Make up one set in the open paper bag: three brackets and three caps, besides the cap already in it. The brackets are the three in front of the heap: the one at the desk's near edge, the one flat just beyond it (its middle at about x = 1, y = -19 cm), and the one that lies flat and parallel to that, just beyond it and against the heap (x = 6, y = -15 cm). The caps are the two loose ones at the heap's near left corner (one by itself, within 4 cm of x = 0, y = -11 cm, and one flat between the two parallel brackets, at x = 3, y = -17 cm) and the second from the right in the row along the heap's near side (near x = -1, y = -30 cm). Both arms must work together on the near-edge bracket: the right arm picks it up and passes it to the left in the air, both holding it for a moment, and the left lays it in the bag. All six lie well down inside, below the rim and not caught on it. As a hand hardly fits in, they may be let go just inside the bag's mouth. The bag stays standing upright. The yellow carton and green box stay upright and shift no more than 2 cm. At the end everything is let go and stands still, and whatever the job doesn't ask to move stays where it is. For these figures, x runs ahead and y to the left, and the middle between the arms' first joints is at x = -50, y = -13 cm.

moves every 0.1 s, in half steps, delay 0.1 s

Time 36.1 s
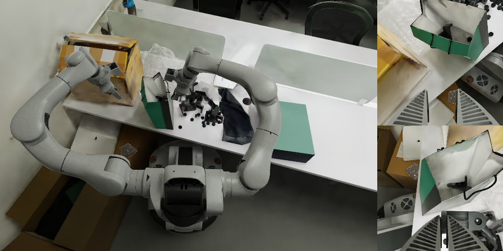C562 R485761432470594514520492598009e572679374 L416749426514596524556512418047e387655327

R445478523505476503492
R436488530506476501492
R431492527506474501492
R430508524504476500492
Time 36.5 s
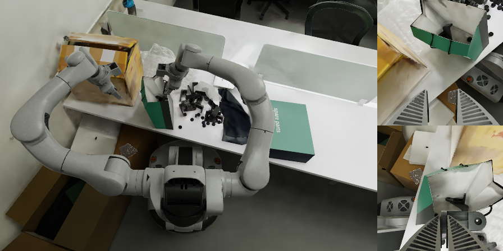C562 R473758438466593512503489599009e562679375 L416749426514596524556512418047e387655327

R432522525503478502492
R432528525503478502492
R458518513502486501492
R473536507500492500492
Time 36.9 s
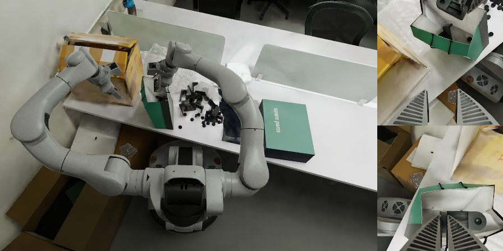C562 R462762442464593509490487599009e550685376 L416749426514596524556512418047e387655327

R480558511501494498492
R478568510501494498492
R484548504
R491540504e492536502
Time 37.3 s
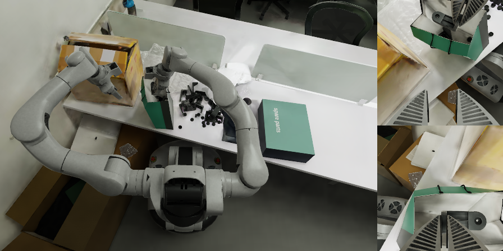C562 R458772444464593508486486598009e545692376 L416749426514596524556512418047e387655327

R494538506
R495538501
R496530502
R497524505
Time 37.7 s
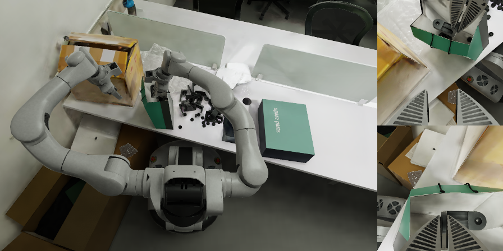C562 R457779445464593508486486598009e543697376 L416749426514596524556512418047e387655327

R497520505
R498516503
R498512503
R500512504
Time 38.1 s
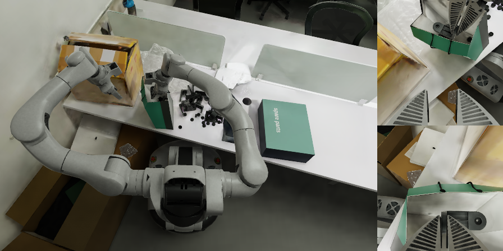C562 R457782445464593508486486598009e542700376 L416749426514596524556512418047e387655327

R500512504
R500512504
R500508504
R500504504502500501517
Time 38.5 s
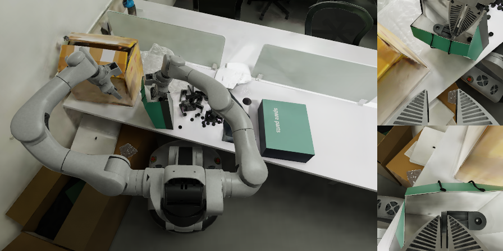C562 R457784445464593508486487598009e542701376 L416749426514596524556512418047e387655327

R500500504502500501517
R502500501500500500514
hold
hold
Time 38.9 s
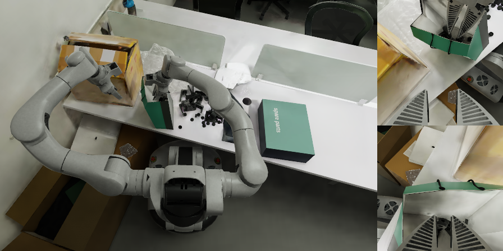C562 R457784446464593509487486598023e542701376 L416749426514596524556512418047e387655327

hold
hold
hold
hold
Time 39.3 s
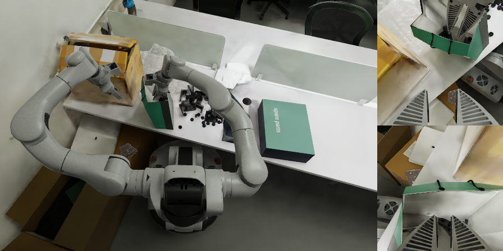C562 R457784446464593508487486598023e542701376 L416749426514596524556512418047e387655327

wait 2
R502472497
R506444494
R511410493
R513390489
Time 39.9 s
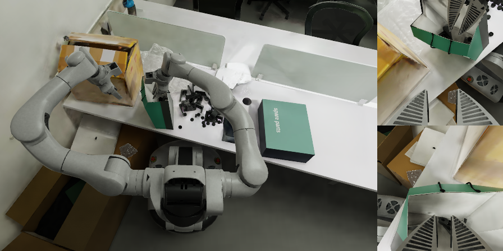C562 R458776445464593508486486598023e545695376 L416749426514596524556512418047e387655327

R540402486500498500500
R567422484499496497500
R579464488499498495500
R578496493499498495500
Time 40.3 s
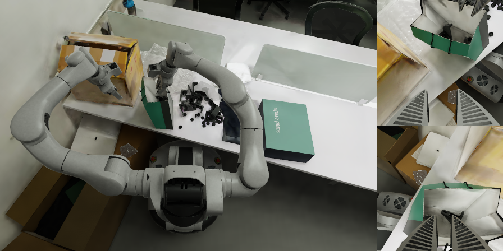C562 R468761442466594507482487598023e554685377 L416749426514596524556512418047e387655327

R578514490497496494500
R547506495e538500499
R544508496499496497500e538502499
R557518489498496496500
